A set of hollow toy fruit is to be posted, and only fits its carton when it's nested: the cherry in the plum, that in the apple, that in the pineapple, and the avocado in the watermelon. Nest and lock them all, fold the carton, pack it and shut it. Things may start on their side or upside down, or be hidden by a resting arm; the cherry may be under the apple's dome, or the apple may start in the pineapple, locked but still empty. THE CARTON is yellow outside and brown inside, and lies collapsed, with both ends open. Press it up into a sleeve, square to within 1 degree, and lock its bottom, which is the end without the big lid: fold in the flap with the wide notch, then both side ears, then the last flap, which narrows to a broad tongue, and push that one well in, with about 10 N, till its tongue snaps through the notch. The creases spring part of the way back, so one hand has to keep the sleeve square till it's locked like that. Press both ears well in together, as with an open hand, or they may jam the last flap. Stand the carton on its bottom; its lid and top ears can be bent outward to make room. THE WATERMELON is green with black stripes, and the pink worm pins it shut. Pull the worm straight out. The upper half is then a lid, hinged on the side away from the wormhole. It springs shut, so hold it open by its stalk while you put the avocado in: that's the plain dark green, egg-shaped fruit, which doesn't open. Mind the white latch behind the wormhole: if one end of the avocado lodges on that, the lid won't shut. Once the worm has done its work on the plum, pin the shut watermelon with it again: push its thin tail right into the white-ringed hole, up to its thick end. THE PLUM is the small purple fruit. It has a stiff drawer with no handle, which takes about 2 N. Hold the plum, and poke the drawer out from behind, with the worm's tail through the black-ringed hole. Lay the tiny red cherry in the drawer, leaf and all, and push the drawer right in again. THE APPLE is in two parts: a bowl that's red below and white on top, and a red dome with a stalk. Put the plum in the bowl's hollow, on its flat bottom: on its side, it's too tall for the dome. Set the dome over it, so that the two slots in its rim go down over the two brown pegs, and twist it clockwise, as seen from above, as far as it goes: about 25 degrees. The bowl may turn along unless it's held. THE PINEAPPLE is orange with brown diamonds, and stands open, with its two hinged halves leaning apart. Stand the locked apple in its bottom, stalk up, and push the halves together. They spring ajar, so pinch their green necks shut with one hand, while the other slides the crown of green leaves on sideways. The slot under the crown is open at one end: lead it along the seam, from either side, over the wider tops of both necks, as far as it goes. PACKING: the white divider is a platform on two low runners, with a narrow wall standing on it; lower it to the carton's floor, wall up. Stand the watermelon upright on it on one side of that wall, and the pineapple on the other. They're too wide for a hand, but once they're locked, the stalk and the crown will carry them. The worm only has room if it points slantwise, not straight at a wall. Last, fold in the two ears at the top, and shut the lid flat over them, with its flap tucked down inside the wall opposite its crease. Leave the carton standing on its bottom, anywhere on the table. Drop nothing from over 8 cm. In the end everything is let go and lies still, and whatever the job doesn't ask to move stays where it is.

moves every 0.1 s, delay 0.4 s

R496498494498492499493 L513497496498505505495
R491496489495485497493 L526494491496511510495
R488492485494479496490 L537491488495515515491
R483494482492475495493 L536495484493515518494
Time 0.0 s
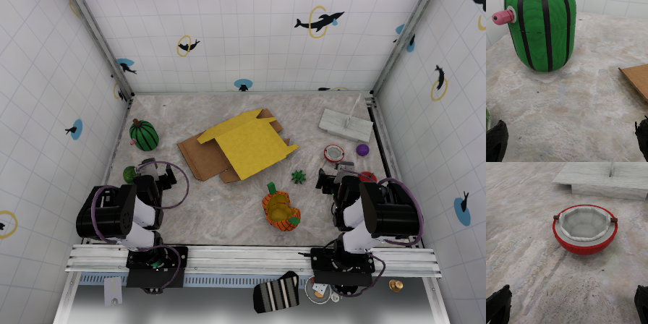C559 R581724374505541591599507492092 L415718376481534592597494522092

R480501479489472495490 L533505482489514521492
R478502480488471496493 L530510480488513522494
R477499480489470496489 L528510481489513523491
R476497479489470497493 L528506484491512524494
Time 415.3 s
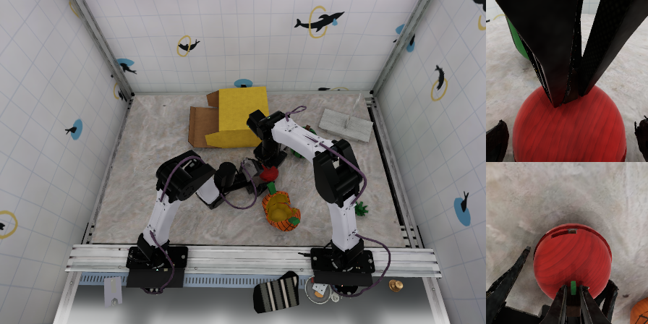C559 R521718375500600500579500438010 L521726373589523540540501409091

L499513501496499502490
L499511500496500501491
L499509499497500501492
L499509499497500501495
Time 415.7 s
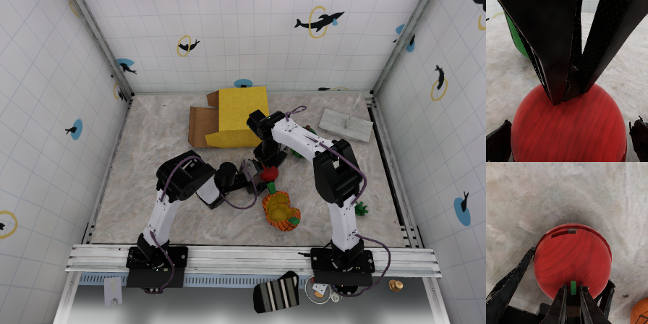C559 R521718375500600500579500438010 L521726373589523540540501409084

L499509499497500502495
L499508499497500502505
L499509499497500502500
L499509499497500502500
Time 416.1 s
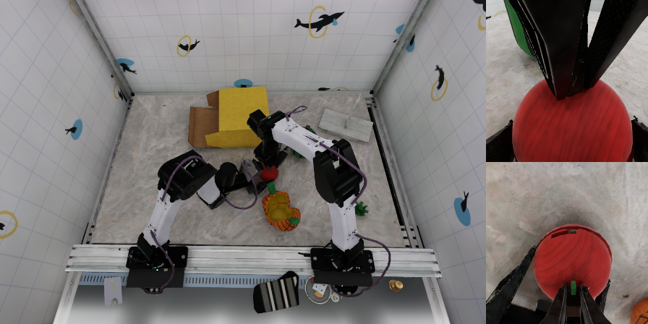C559 R521718375500600500578500438010 L521727374588523541542501409078

L499509499497500502500
L499509499497500502500
L499509499497500502500
L499509499497500502500
L499509499497500502500
L499509499497500502500
L499508499497500502500
L499508499497500502500
L499509499497500502500
L499509499497500502500
L499509499497500502500
L499508499497500502500
L499508499497500502500
L499509499497500502500
R501502499500507499491 L499509499497500502500
R501501500500515499491 L499509499497500502500
R501501500500519499491 L499508499497500502500
R501501500500521499491 L499509499497500502500
R501501500500521499491 L499509499497500502500
R501501501500521499491 L499509499497500502500
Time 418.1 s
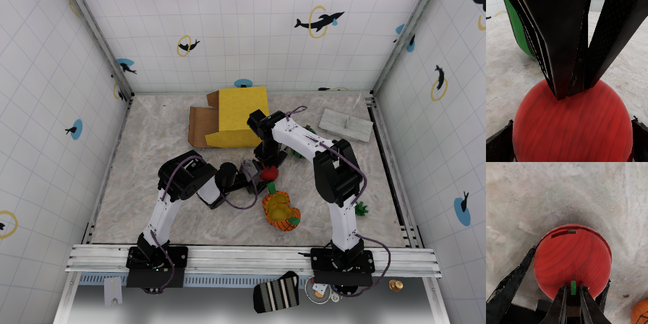C559 R521718375500600499577500436010 L521727374588523541542501409078

R501501501500521499491 L499509499497500502500
R501501501500521499491 L499509499497500502500
R501501501500521499491 L499508499497500502500
R501501501500522499491 L499508499497500502500
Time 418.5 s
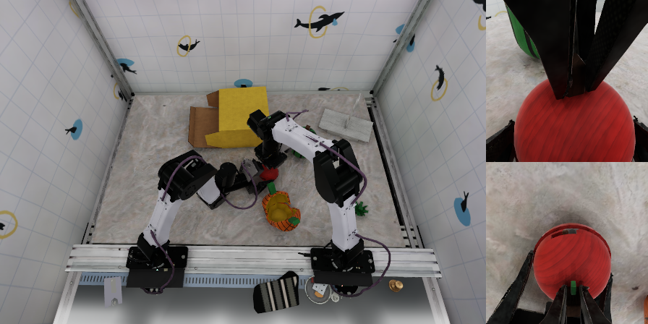C559 R521718375500600499566499425010 L521727374588523541542501409078

R501501501500522499491 L499509498497500502500
R501501500500522499491 L499509498497500502500
R500501500500519499491 L499509498497501502500
R500501501500517499491 L499509498497501502500
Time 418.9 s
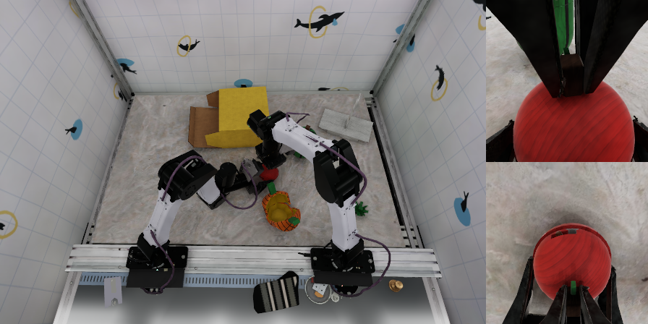C559 R521718375500600499552499415010 L521727374588523541542501409078

R500501501500515499491 L499509498497500502500
R500501501500514500491 L499509499497500502500
R500501501500513500491 L499509498497500502500
R500501501500512500491 L499509498497500502500
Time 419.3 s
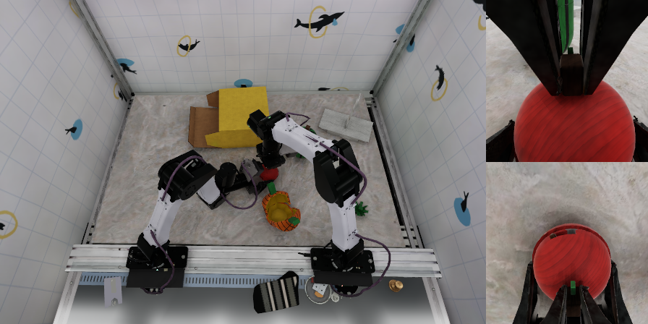C559 R521718375500600499541499409010 L521727374588523541542501409078

R500501501500512500491 L499509498497500502500
R500501500500512500491 L499509498497500502500
R500501500500512500491 L499509498497500502500
R499501500500512500491 L499509498497500502500
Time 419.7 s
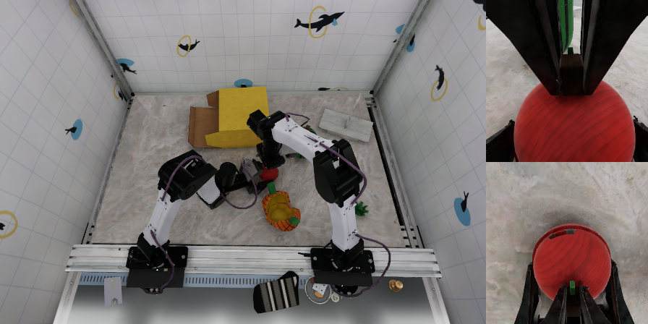C559 R521718375501600499539499408010 L521727374589523540541501409078

R500502500500512500491 L499509498497500502500
R500501500500511500491 L499509498497500502500
R500501501500512500491 L499509498497500502500
R500501500499511500491 L499509498497500502500
R500501501500511500491 L499509498497500502500
R499501500500511500491 L499509498497500502500
R499501500500511500491 L499509498497500502500
R499501500500511500491 L499508498497500502500
R500501501500511500491 L499509498497500502500
R500501501500511500491 L499509498497500502500
R500501501500511500491 L499509498497500502500
R500501500500511500491 L499509498497500502515
R499501500500511500491 L499509498497500502515
R500501500500509500491 L499507498498500502510
R500501500500505499491
R501501500 L500496499
L500496499
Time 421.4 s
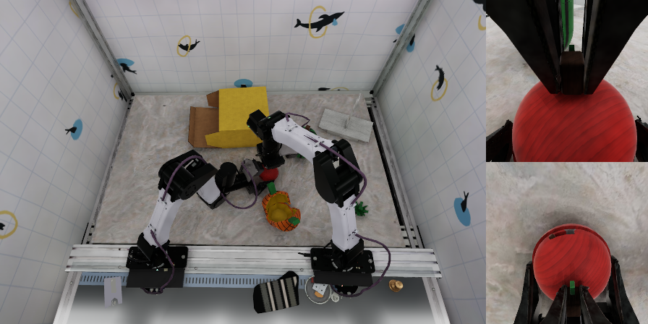C559 R521718375500600499535499406010 L521729374588525540541499409086

L500495498502501499500
L501494498502502499500
L493490494502502499500
L484487490
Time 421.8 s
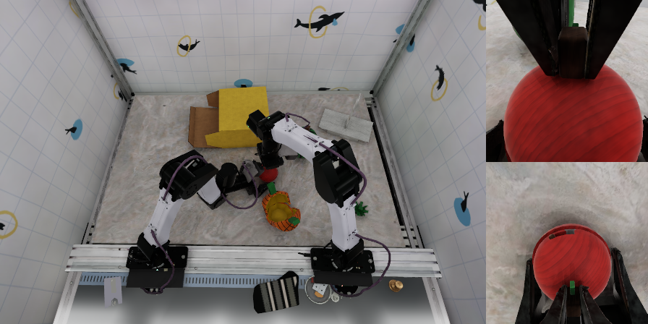C559 R520718374500600500529500404010 L521731374588527540542498409091

L476485486
L473481485502502499500
L473477487503503497500
L474473488504503496500
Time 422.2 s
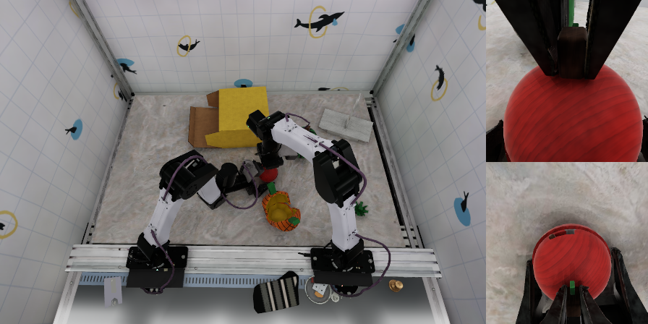C559 R520718374500600500528500404010 L520731373588527540542498409091

R504501496498499498491 L475472488505503496500
R507501492496499497491 L476470489506502496500
R507492492496499497491 L485472493507503496500
R506482492496499497491 L493477495507503496500
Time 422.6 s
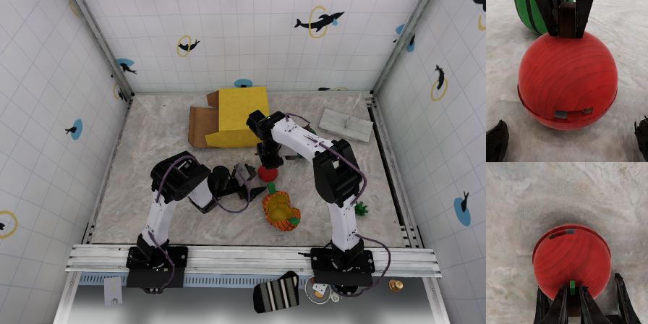C559 R520718374500600500528500404010 L513731369586531540543496410091

R503473496498499498491 L499482497506504496500
R500465500500498500491 L499485496506504497500
R501451497504498503491 L499484497506504497500
R502438494508497506491 L499484497506504497500
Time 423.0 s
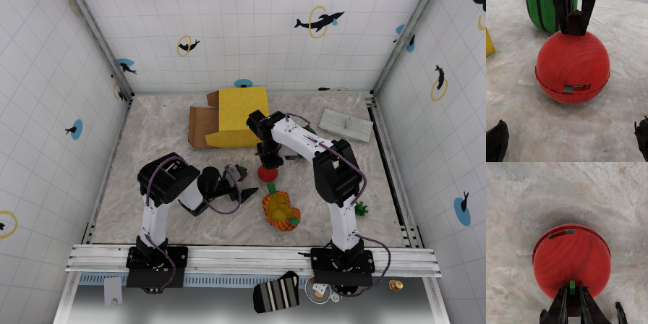C559 R520718374500600499528499404010 L505727366586531541545495411091

R504434490510497508491 L499485498506503497500
R504422489513497511491 L500488499504502497500
R504416487516497512491 L500494499502501498500
R504419484515496512491 L500498500
